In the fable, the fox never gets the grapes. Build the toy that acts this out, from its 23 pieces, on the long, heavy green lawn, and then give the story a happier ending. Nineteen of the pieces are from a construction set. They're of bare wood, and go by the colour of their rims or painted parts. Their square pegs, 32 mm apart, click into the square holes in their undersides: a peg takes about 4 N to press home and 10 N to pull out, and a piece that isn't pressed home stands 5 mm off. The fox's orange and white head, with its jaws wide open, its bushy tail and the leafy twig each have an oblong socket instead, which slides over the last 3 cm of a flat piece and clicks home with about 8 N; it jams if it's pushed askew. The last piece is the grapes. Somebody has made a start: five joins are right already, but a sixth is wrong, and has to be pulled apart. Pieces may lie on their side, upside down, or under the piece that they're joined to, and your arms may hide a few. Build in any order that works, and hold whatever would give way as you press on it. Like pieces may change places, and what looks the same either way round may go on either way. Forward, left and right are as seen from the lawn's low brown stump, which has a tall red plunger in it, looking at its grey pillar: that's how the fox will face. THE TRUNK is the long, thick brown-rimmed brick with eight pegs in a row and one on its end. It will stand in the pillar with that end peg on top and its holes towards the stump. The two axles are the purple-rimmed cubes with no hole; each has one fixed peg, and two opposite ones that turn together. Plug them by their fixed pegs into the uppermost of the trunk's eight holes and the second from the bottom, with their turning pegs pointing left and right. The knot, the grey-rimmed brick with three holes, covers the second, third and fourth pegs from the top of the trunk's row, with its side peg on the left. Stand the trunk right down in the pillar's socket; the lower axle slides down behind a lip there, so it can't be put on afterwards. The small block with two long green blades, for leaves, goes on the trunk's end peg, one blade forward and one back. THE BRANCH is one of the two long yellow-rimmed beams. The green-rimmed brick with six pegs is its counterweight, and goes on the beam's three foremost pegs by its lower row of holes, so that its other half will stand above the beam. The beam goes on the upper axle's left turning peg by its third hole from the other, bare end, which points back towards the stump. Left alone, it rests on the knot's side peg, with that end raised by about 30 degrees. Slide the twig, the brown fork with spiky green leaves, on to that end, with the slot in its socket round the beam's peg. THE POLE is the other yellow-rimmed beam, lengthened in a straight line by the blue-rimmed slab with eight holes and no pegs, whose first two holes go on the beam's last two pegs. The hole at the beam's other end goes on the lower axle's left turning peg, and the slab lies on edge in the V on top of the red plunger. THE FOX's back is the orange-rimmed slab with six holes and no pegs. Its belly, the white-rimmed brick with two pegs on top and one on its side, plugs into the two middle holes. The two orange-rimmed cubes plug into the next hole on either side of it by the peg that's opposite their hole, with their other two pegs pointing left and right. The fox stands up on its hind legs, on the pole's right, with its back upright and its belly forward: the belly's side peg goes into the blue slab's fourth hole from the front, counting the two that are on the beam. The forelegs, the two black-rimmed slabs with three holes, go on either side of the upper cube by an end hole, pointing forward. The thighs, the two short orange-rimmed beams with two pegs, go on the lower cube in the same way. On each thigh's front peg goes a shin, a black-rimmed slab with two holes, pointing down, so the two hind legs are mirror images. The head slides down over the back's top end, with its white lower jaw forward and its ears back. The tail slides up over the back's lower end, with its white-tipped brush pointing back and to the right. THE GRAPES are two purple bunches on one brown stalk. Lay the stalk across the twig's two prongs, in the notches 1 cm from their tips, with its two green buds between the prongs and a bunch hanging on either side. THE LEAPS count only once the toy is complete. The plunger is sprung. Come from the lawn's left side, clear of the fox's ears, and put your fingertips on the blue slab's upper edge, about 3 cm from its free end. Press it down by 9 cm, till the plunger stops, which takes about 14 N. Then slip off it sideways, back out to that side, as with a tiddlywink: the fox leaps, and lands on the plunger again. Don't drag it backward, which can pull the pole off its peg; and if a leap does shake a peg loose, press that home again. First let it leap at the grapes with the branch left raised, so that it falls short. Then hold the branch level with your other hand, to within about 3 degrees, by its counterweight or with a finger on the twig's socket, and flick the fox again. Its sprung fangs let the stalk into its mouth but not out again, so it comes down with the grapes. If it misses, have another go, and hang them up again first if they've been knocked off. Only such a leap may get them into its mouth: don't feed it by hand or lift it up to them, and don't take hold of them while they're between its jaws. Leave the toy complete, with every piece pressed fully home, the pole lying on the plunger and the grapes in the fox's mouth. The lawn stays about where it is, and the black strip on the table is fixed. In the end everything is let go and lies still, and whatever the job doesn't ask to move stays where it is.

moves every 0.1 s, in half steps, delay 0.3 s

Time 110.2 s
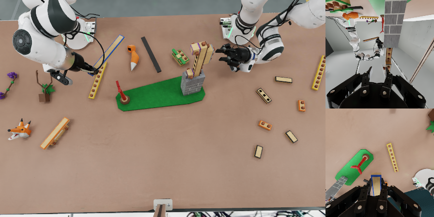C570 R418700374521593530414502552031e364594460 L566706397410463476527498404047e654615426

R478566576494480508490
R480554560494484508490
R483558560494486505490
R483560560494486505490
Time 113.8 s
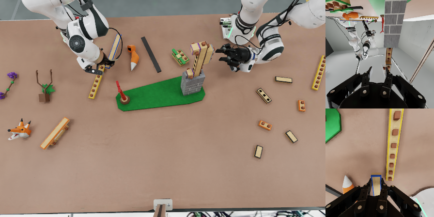C570 R416751413505594532402499520031e371595455 L566706397410463476527498404047e654615426

R495500504
R495500504
R495500504
R496498502
R496498502
R497496500
R498496499
R498496499
R490496500
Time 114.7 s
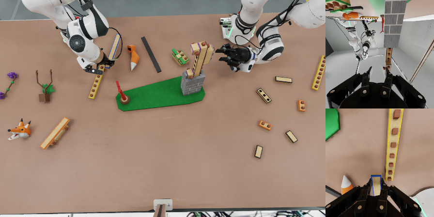C570 R416751414505595532402498519031e371595455 L566706397410463476527498404047e654615426

R480496503
R466496505
R455494507
R449492505
R449490502496504499490
R456488499
R466488499
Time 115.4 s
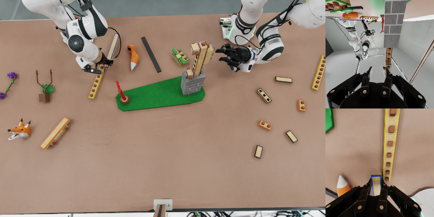C570 R413752415504594533402498519031e370595456 L566706397410463476527498404047e654615426

R471488498
R474490498
R474492498
R478492496
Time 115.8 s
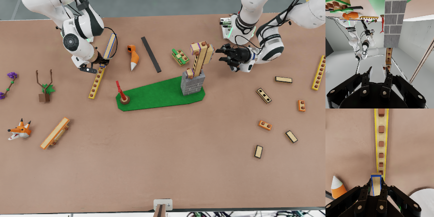C570 R408752416504595532402498519031e369595458 L566706397410463476527498404047e654615426

R482496494
R488500493
R490498493
R492498494
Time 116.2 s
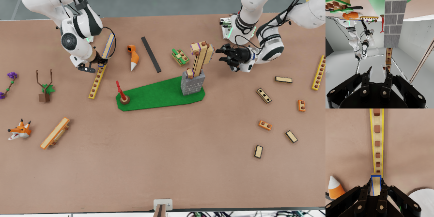C570 R405753417504595532402498519031e368595459 L566706397410463476527498404047e654615426

R492496494
R492496494
R492496494
R492496494
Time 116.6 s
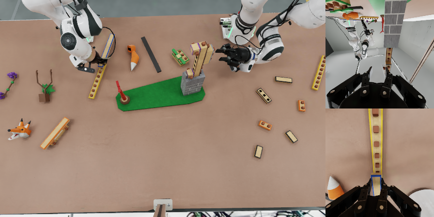C570 R405753417504595531402498520031e368595459 L566706397410463476527498404047e654615426

R492496494
R494496495
R495496496
R498496499
R500496500
R500496500
R500496500
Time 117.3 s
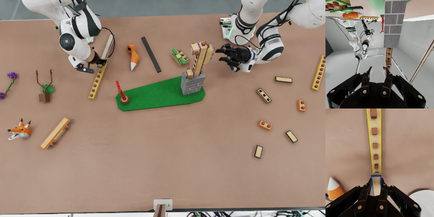C570 R404753416505595531402499520031e368595459 L566706397410463476527498404047e654615426

R500496500
R500496500
R499496502
R499496502
R499498504
R499498504
R499498504
R499498504
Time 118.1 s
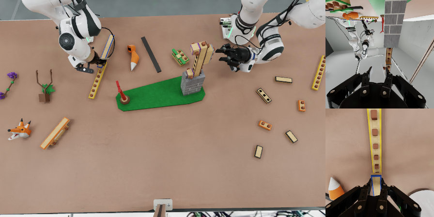C570 R404753416505595530402499520031e368595460 L566706397410463476527498404047e654615426

R498504506
R498508506500500500490
R498508506
R499506504
R502506501
R501504498
R501504498
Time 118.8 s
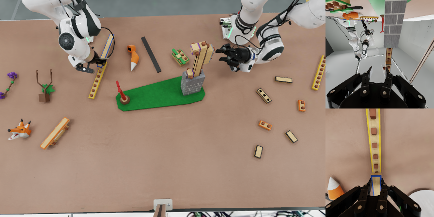C570 R404753416505595531402499521031e368595460 L566706397410463476527498404047e654615426

R501504498
R501504498
R501504498
R501504498
R503504500
R502504501
R502504501
R503504502
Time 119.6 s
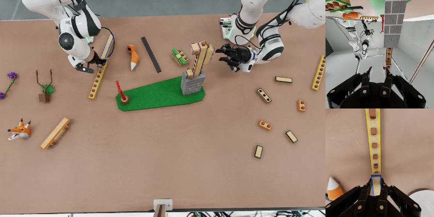C570 R403753416505595530402499521031e368595460 L566706397410463476527498404047e654615426

R504504501
R504506501
R504506501
R506506502
R505506504
R505506504
R505506504
R506506502
R506506502
R506506502
R505506504
R505506504
R505506504
R503506502
R503506502
R506506502
R506506502
R506506502
R506506502
R504506501
R504504501
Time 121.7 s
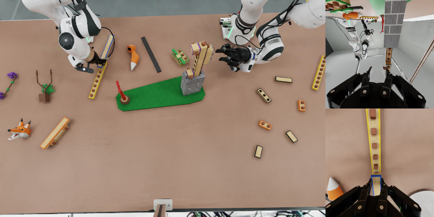C570 R404753416505595530402499520031e368595460 L566706397410463476527498404047e654615426

R504504501
R506502499
R506500499
R506500499
R504500498
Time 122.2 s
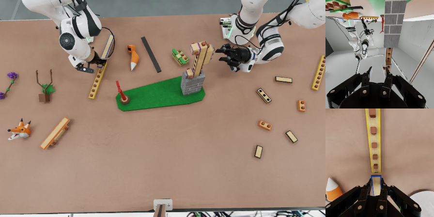C570 R403754417505595530402499520031e368595459 L566706397410463476527498404047e654615426

R504500498
R504500498
R504500498
R504500498
R505500496
R505500496
R505500496
R505500496
R505500496
R504500498
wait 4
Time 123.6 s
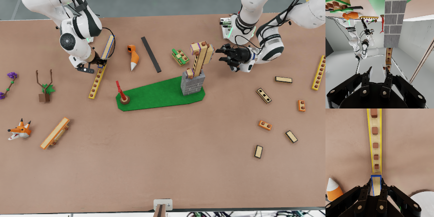C570 R404754416505595530402499520031e369595458 L566706397410463476527498404047e654615426

R500500500
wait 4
R498502499
R498504499
R498504499
R498504499
R498504499
R498504499
R498504499
R498504499
R498504499
R498504499
R498504499
R498504499
R498504499
R498504499
R498504499
R498506499
R497508498
R497508498
R497508498
R498506499
R498504499
hold
R497496498
R496496499
R496496499
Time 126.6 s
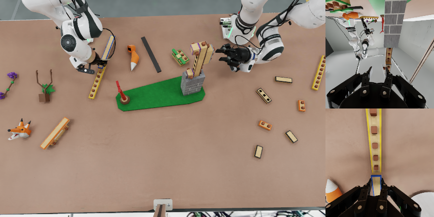C570 R404756416505595531402499520032e369595456 L566706397410463476527498404047e654615426

R496496499
R496496499
R496496499
R496496499
R496496499
R496502499
R496510499
R494514501
R493520502
R490524503499500502490
R488528506
R488526506
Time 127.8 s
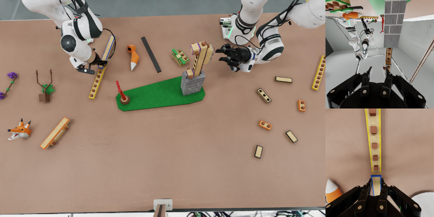C570 R404756416505595531402499521032e370595456 L566706397410463476527498404047e654615426

R488526506
R488522506
R488522506
R488522506
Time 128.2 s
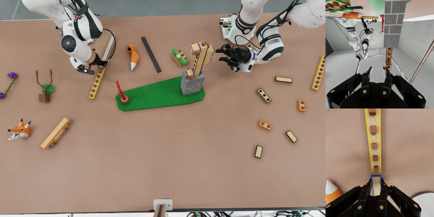C570 R404757416506595531402499521032e370595455 L566706397410463476527498404047e654615426

R488522506
R493514502
R497506500
R497506500
R497506500
R497506500
R497506500
R497506500
R497506500
R497506500
R497506500
R497506500
R497506500
R497506500
R497506500
R497506500
R497508500497500498490
R497510500495502494490
R496514502491502496490
R492518507490504500490
R491520508492502507490
R489524512496504512490
R489524512503502512490
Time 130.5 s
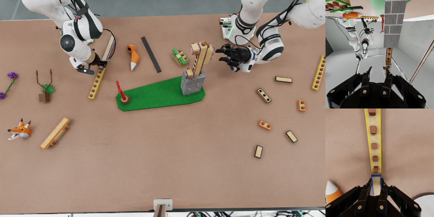C570 R404757416507596529403501522032e370595455 L566706397410463476527498404047e654615426

R489524512507502510490
R489524512509500504490
R489524512511498498490
R489524512508496496490
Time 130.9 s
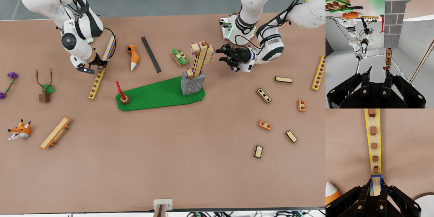C570 R404757416505596527403499523032e370595455 L566706397410463476527498404047e654615426

R489524512505494494490
R489524512501494496490
R489522512497494500490
R489522512498496506490
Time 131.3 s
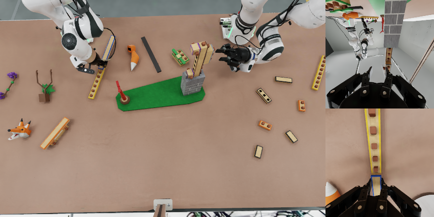C570 R404758416506596527403499522032e370595455 L566706397410463476527498404047e654615426

R489522512499496512490
R489522512501498508490
R489522512505502504490
R494512508
